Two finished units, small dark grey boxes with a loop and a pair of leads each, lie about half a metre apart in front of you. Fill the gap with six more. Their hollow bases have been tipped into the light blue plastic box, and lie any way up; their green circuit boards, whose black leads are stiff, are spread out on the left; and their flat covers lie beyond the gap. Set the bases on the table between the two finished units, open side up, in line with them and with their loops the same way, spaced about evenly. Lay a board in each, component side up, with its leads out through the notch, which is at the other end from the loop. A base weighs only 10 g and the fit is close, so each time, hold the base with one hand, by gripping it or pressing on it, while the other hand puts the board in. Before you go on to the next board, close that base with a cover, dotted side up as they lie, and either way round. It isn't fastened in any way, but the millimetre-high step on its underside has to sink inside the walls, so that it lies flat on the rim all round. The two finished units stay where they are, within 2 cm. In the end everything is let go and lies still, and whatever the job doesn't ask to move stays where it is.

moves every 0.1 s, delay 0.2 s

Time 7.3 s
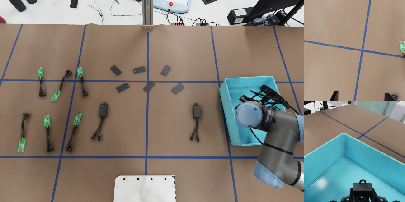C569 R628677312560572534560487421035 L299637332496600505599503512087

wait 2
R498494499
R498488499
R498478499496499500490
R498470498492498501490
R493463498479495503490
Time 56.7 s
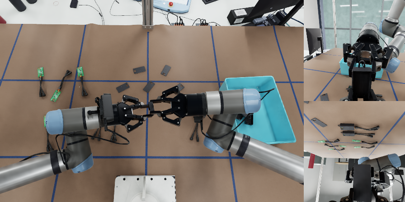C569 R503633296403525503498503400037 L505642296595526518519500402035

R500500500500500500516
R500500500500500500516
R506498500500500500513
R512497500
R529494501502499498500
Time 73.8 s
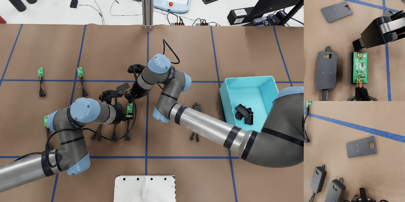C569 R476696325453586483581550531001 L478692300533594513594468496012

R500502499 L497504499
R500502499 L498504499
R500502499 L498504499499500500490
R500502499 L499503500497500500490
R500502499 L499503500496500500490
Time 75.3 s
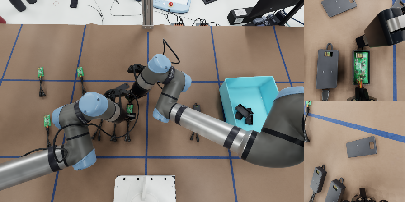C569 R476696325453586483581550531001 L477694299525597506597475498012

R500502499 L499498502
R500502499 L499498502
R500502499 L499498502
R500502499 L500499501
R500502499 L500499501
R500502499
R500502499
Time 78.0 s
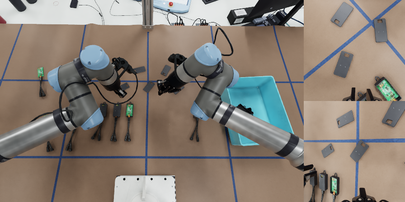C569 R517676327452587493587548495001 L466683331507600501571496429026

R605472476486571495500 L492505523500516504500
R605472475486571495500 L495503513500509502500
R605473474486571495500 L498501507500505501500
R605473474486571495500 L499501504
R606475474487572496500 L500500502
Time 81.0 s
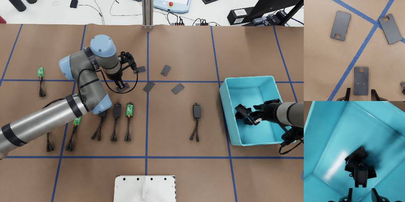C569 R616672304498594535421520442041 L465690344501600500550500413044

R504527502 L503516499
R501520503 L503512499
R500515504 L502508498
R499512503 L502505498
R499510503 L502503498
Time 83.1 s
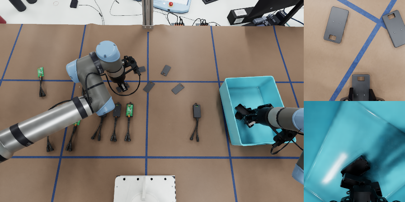C569 R619685304498594534421520442035 L466697344501600500549500413034

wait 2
R500494500 L500493500
R500488499 L500486500
R500477499499496499490 L500471491500493500490
R501467498497492497490 L499458484500486500490
R500455498492475493490 L497461459500465500490
R499446498488461490490 L496468437500447500490
R488445499485445489490 L496481422499435500490
R475447501482434490490 L497493414499430500490
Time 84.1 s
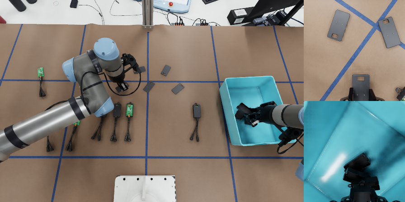C569 R619678304498595531426520435035 L467689340501600500560500420034

R458456502481427493490 L497500421499435500490
R445464504481423497490 L497505430500442500490
R434471505480420500490 L497506446500455500490
R426476506479419502490 L498505459500466500490
R424480507480421503490 L498504474500479500490
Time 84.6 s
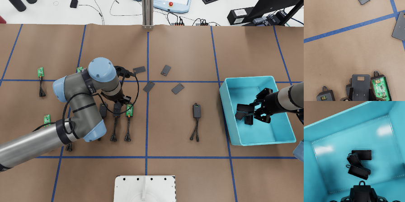C569 R611664304494599511483510402035 L466687317501600500596499474034

R425482507480423503490 L498502485500488500490
R432485506482432504490 L499501492500494501490
R439486505484440503490 L499500496500497501490
R453489504487454503490 L499500498
R465492502491466502490
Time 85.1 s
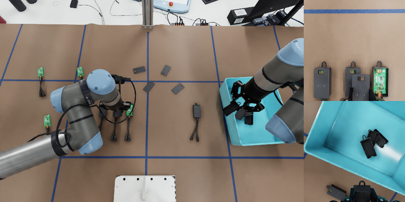C569 R591659306494599486554491416035 L466688309501600500600499496034

R478495500494479502490
R487497500496488501490
R493499500498494501490
R497500500499497500490
hold
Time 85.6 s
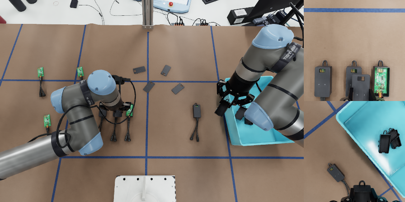C569 R581657307498597475579486441035 L465688309500600500600500497034

hold
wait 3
L504501501
L509503502
L520506504
L529509506500501500490
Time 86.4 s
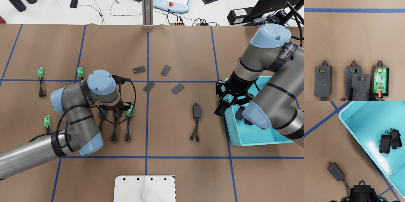C569 R580657307499597474580486442035 L466688309500600500600500497034

L534511507
L535511507
L527512506
L519512504
L511510502
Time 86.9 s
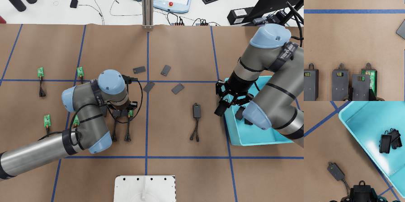C569 R580657307499597474580486442035 L474690310500600500600500496034

L506508501
L503506501
L501504500
L500503500
hold
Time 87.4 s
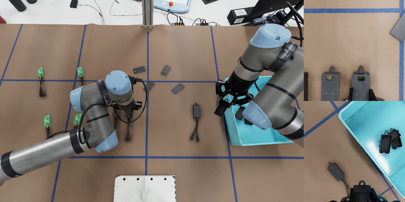C569 R580657307499597474580486442035 L477692311500600500600500496034

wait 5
L500501500
L500502500
L500502500
hold
hold
hold
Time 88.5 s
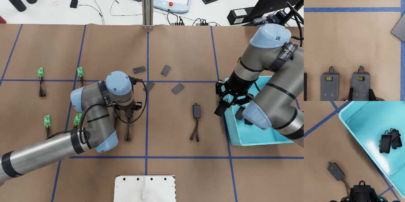C569 R580657307499597474580486442035 L477693311500600500600500496034

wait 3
L500500500500501500514
L500500500500501500509
L500500500500500500509
L500500500500500500509
L500502500500500500507
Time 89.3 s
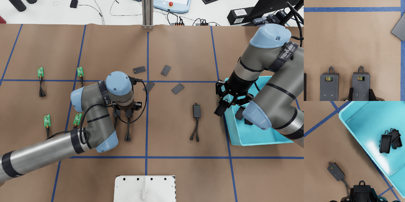C569 R580657307499597474580486442035 L477694311500600500600500496035

L500504501
L501505501
L501505500
L503503500
L504502500
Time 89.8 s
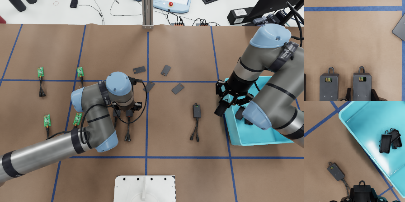C569 R580657307499597474580486442035 L477695311500600500600500496042

L505501500
L505500500
L505499500
L504499500
L503499500
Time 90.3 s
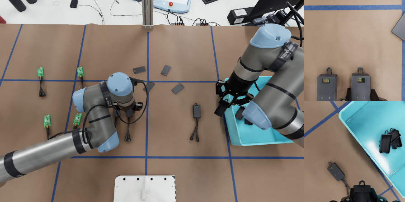C569 R580657307499597474580486442035 L478696311500600500600500496042

L502499500
L499498500
L497498500
L496491500
L496484500
L497480489
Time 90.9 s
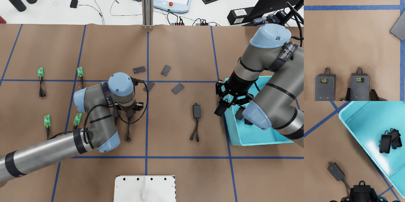C569 R580657307499597474580486442035 L479695311500600500600500496042

L499478478
L501482475
L502488473
L501493480
L500496487
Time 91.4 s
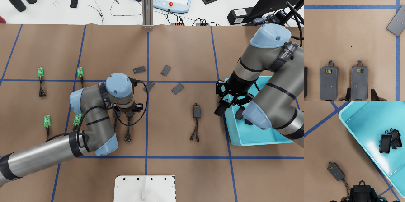C569 R580657307499597474580486442035 L479690307500600500600500496042

L500498493
L499498496
L499499498
hold
hold
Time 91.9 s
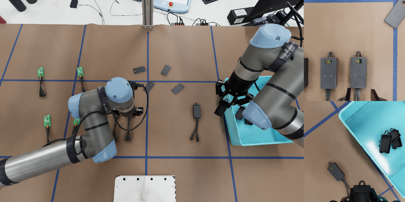C569 R580657307499597474580486442035 L479689303500600500600500496042

hold
hold
R493501501499499501490 L500493501500499500485
R486502501499498501490 L500486501500499500485
R466506503497494502490 L485476498501500500485
R447509505496490503490 L469468495502501499490
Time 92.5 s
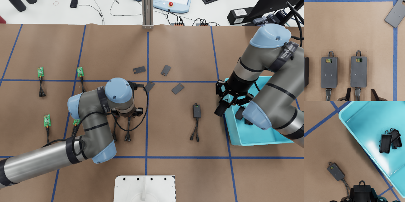C569 R580657307499597474581486442035 L479689303500600500600500496042

R425514507494486504490 L443470490504502499500
R408517508493483506490 L421474485505503499500
R397521509492481507490 L405482481507504499500
R391524510492479507490 L396488479508504499500
R388529510491479508490 L392495478508505499500
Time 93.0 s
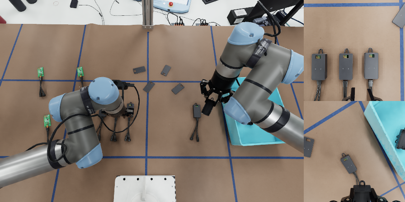C569 R564660310498595470587486452035 L467681300501600503600499495027

R388532509491479508490 L390501477508505499500
R388537509491479508490 L396507477508505500500
R389540509491479509490 L401511477508504500500
R391543508492479509490 L415512480507504500500
R394544508492479509490 L426512483506503500500
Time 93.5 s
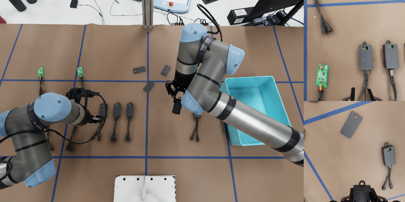C569 R531669314498592461596490472035 L435681294502599511599499490027

R406544507493482508490 L445510487504503499500
R417544505493484507490 L459507491503502499500
R440545503495488506490 L474505494
R460545501496492504490 L485503497
R477540499498495502490 L493501498
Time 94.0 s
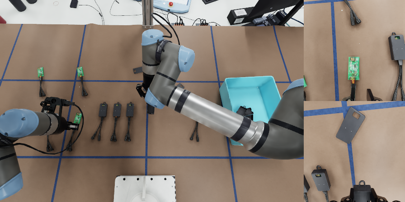C569 R502682317499589454600497492035 L414684290502599516599500487027

R487534498 L497501499
R493526498
R496519498
R497512498
R498507498
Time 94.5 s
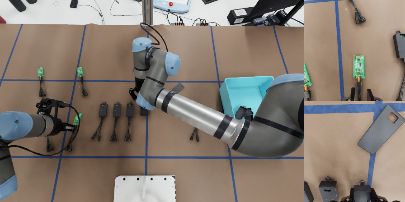C569 R495693318499588452600500498035 L411685289503598517599499486027

R498504498
R498502498
R498501498
R498501498
R498500498
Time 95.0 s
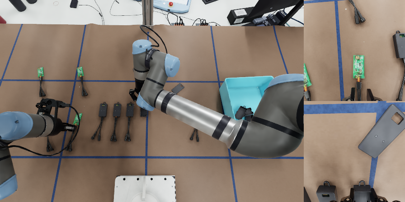C569 R495696318499588452600500498035 L411685289503598517599499486027

R498500498
R498500498
R498500498
R498500499
R498500499
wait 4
R500500500500500501514 L500505500
R500500500500500501513 L500511500
R500500500500500500513 L500522500500499501500
